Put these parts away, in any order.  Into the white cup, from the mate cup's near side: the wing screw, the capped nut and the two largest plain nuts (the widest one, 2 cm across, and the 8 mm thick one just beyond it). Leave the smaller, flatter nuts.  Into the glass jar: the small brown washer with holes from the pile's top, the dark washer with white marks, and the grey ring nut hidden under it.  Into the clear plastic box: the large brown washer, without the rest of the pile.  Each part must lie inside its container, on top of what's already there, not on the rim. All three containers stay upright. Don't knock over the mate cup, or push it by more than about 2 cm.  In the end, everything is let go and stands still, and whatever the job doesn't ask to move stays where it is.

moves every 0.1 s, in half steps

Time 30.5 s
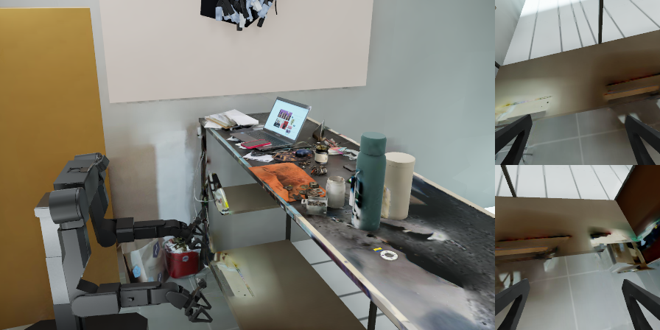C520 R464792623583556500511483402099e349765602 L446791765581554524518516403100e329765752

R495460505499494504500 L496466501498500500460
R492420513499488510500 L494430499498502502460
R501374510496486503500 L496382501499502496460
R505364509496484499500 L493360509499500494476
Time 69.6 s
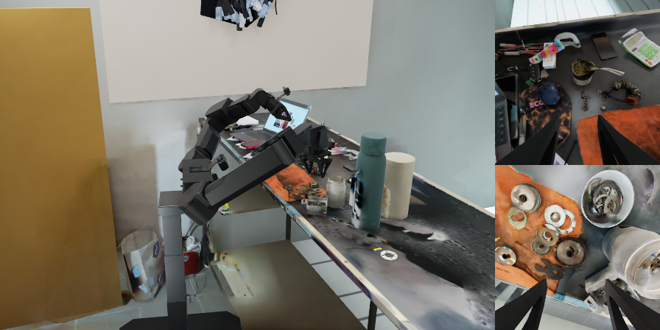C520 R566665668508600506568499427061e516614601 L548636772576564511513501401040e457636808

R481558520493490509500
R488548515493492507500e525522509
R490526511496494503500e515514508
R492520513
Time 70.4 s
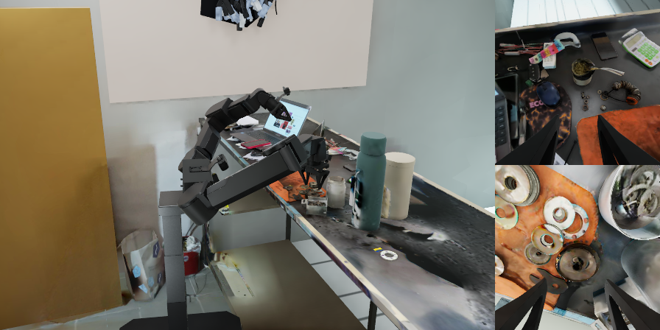C520 R563678670501600502572501431061e521619603 L548636772576564511513501401040e457636808

R499516508
R497514508
R495516507496496501500
R497510506
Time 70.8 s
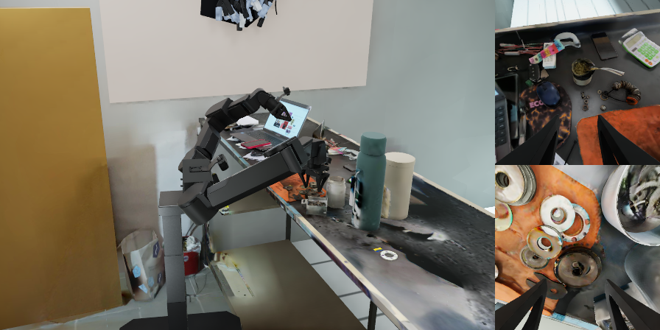C520 R563681670500600502573501431061e522620603 L548636772576564511513501401040e457636808

R499504508
R499500510
R499500510
R499500510
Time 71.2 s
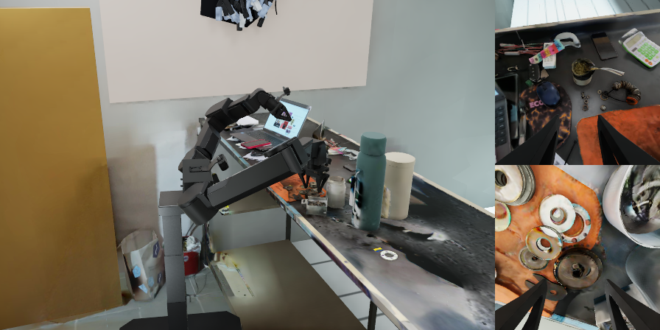C520 R563681671500600501573501432061e522620604 L548636772576564511513501401040e457636808

R499498508
hold
hold
hold
R503500494
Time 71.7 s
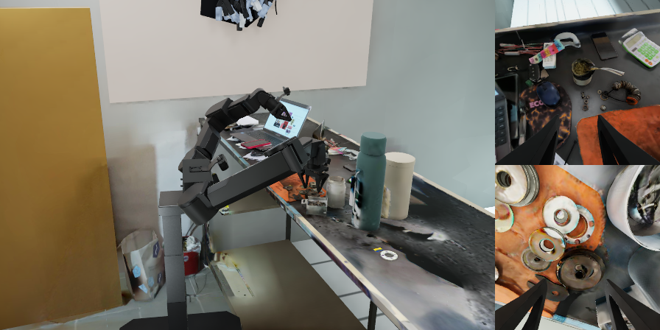C520 R563682671500600500574500432061e523620604 L548636772576564511513501401040e457636808

R506502489
R506504489
R503506490
R501510492
R501514492
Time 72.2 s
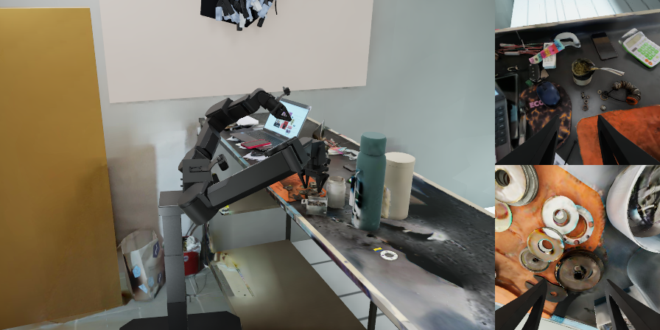C520 R563682671500600500574500433061e523620604 L548636772576564511513501401040e457636808

R501518492
R499522492
R499518490
R499514490
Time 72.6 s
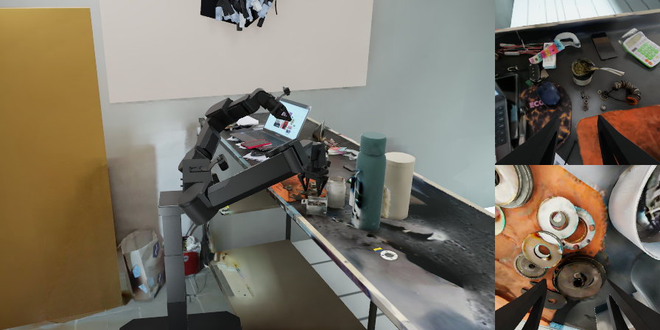C520 R564685671500600500574500433061e524621605 L548636772576564511513501401040e457636808

R501512490
R501510490
R501508490
R501504492
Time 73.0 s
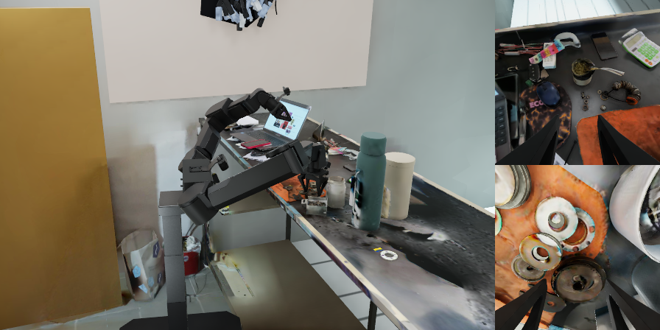C520 R564686671500600500574500433061e524621605 L548636772576564511513501401040e457636808

R501504492
R501504492
R501504492
R501504492
R501502494
hold
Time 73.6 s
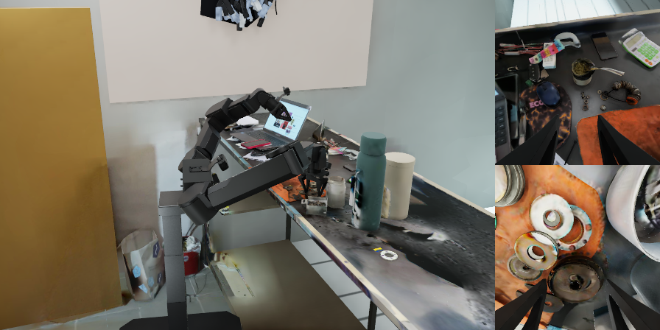C520 R564686670500600500574500432061e524622604 L548636772576564511513501401040e457636808

hold
hold
R500502498500500500480
R500502498500500498480
R500502498500500500489
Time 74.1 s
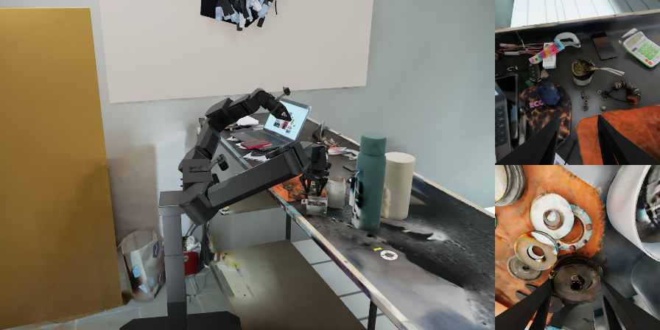C520 R564686670500600500574500432051e524622604 L548636772576564511513501401040e457636808

R500502498500500500492
R500500500500502500492
R500500498500502500492
R500490500
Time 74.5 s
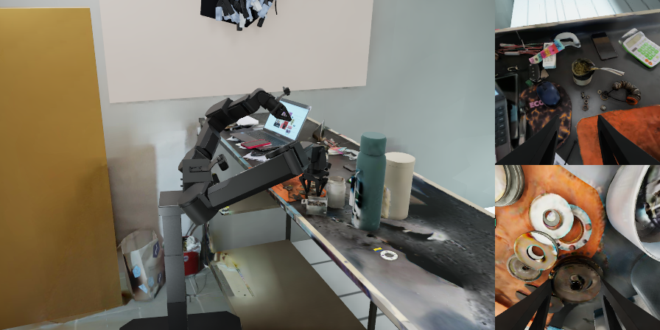C520 R564686670500600500574500432051e524622603 L548636772576564511514501401040e457636808

R500480500
R501456496504500497490
R501436494509500493490
R499426478514502488490
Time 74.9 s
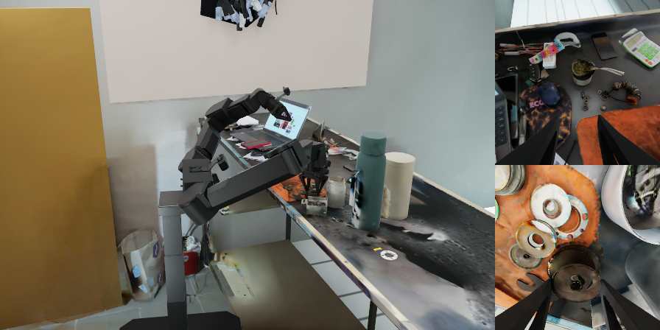C520 R563682668501600501574500432051e522621600 L548636772576564511514501401040e457636808

R495432465514502486490
R489452448512500487490
R483468445512498489490
R492474442512498487490
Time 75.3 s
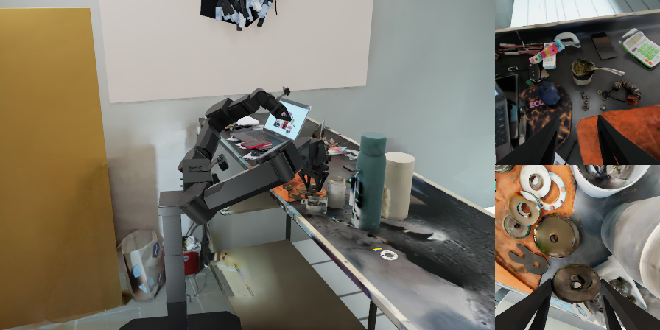C520 R562675657507599509573501432051e515621588 L548636772576564511514501401040e457636808

R498474443512498487490
R498478467507500493490
R503480474505500491490
R507482475505498491490
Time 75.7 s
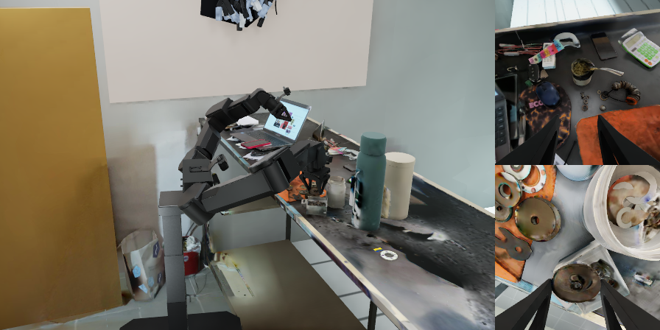C520 R563674648511598514573501432051e510624578 L549636772576564511513501401040e457636808

R508482467507500491490
R507482475507502493490
R503492490505500495490e483494492
R502500498503500494490e488492496
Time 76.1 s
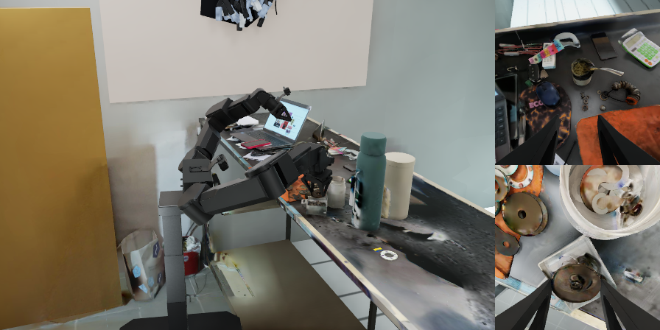C520 R564674644515597517573501432051e507626574 L549636772576564511513501401040e457636808

R499502496503500496490
R498502498505498495490
R501504496
R501506496
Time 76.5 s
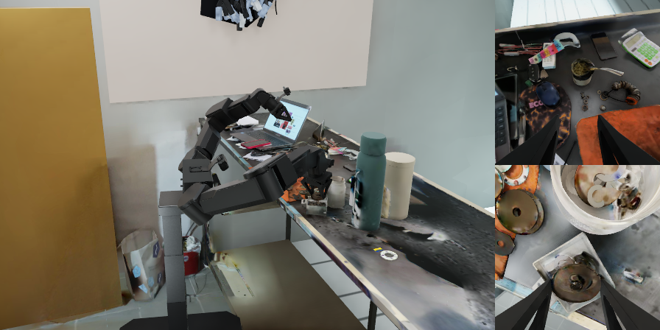C520 R565676642517597519573501432051e506627572 L549636772576564511513501401040e457636808

R500510498503500496490
R500506500
hold
R499496504
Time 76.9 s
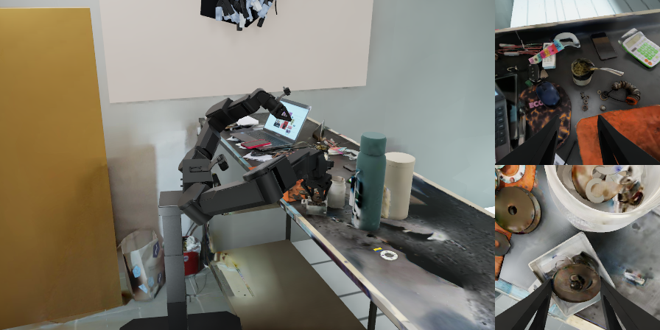C520 R565677642518596520573501432051e506628571 L549636772576564511513501401040e457636808

R499496504
R499496504
R499496504
R499496504
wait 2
R498506502
R496512501
R496516499
R498518498
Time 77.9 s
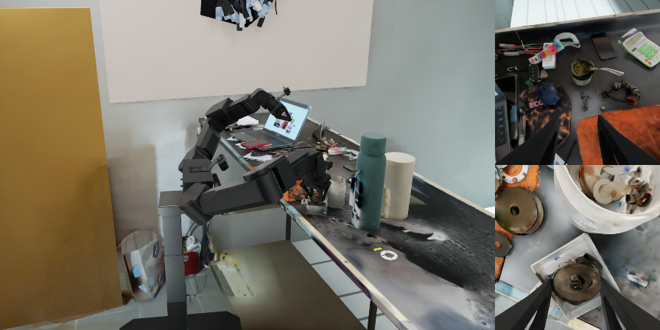C520 R564678643519596520574500432051e506628571 L549636772576564511513501401040e457636808

R501516496
R501514494
R503508494500500502514
R501508494
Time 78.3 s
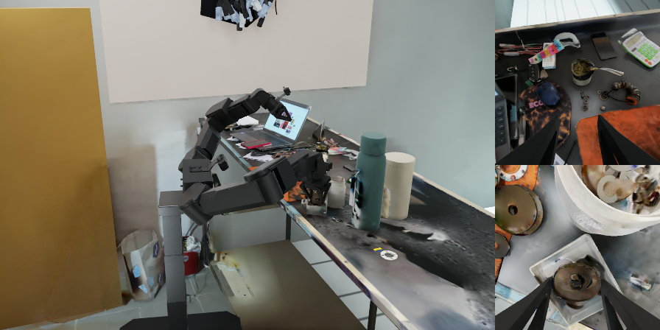C520 R564679643518596520574500433053e506628571 L549636772576564511513501401040e457636808

R503506494
R503506494500502502492
R503504494500502502491
R503502494500502502494
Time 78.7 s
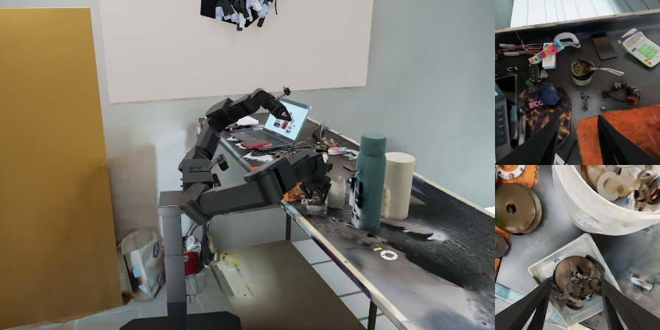C520 R564680643518596520574500433054e507628571 L549636772576564511513501401040e457636808

hold
hold
hold
R502486500
R504470501
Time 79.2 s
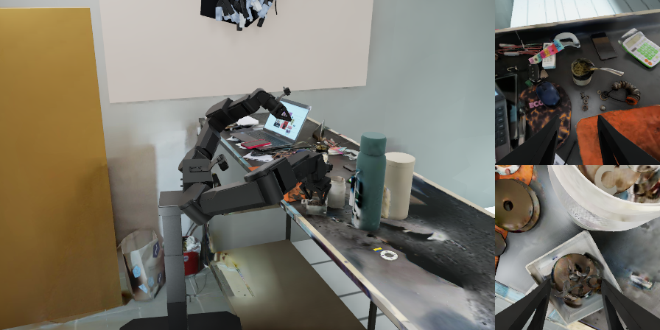C520 R564680642516597519574501432054e506628571 L549636772576564511513501401040e457636808

R505456505
R502448512501502496500
R489450541498504498500
R475460567494506501500
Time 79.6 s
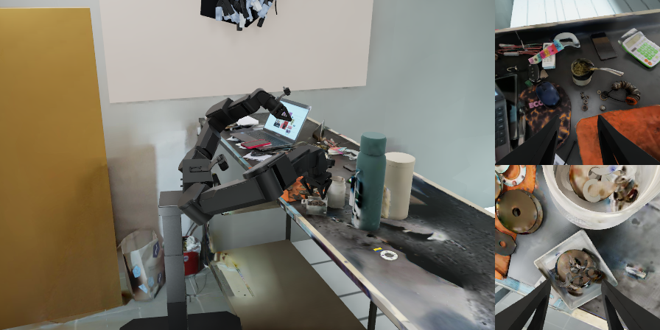C520 R563675643515597518569503428054e506625574 L549636772576564510513501401040e457636808

R465476582490502503500
R461486582492500503500
R457496579492500503500
R458500577492500503500
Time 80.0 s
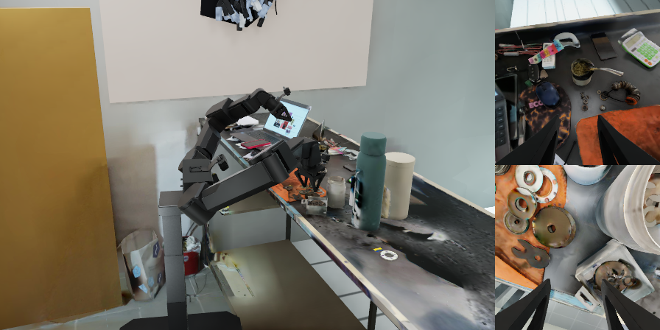C520 R558674657511599513563503423054e510619585 L549636772576564510513501401040e457636808

R455498579492498503500e531488559
R457500579492500503500e537496559
R457510583495498505500
R455516579491498507500
